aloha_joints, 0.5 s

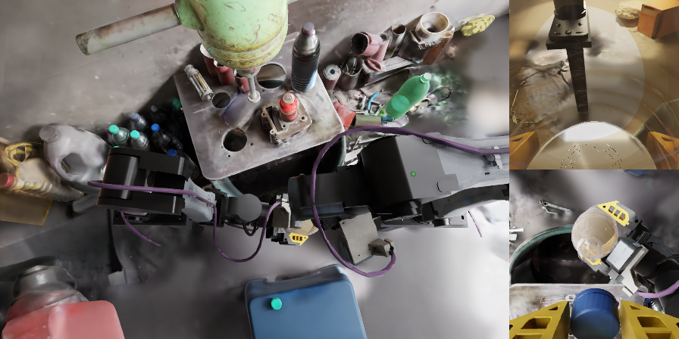R joints 98 86 94 -89 2 -109, -34 -89 250, 1 17 -99, -46 88 14, 29. L joints -94 112 26 66 0 1, -31 -59 50, -7 -94 -34, -100 8 -1, 69. Camera -126 -9 812, 29 10 -95, 2 -100 -9
[-1.646, 1.948, 0.449, 1.152, -0.003, 0.011, 0.74, 1.715, 1.498, 1.647, -1.556, 0.032, -1.906, 0.31]

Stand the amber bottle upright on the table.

[-1.647, 1.958, 0.460, 1.273, -0.013, 0.010, 0.63, 1.715, 1.498, 1.647, -1.556, 0.032, -1.906, 0.20]
